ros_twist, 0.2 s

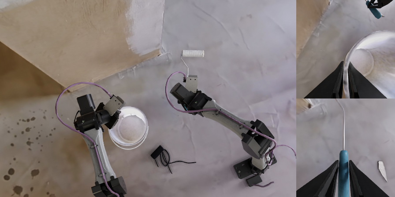R 438 -153 87, 40 -22 -89, -45 -89 1, 23. L 471 184 172, 9 -55 -83, -91 -38 16, 9. Camera 292 116 1273, 16 -7 -98, -40 -92 0

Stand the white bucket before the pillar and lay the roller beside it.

right_twist: {linear: {x: -0.054, y: 0.108, z: -0.001}, angular: {x: 0.00, y: 0.01, z: 0.30}}
right_gripper: {position: 0.000}
left_twist: {linear: {x: 0.020, y: 0.132, z: 0.006}, angular: {x: 0.00, y: -0.02, z: 0.45}}
left_gripper: {position: 0.000}
